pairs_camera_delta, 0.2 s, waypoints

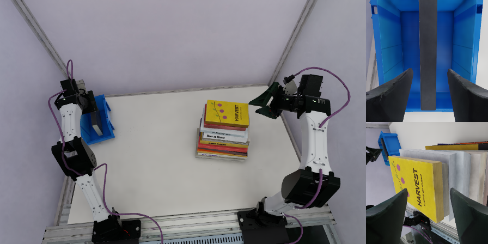R 293 -65 818, -55 -23 80, 63 52 58, 56. L -473 -63 1043, -18 -9 98, 95 -27 15, 45. Camera 976, -2 -54 -84

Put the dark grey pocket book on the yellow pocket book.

R: position x=+4 y=-2 z=-21 rotation rx=-0.4 ry=-1.2 rz=-1.6 | L: grip=-1
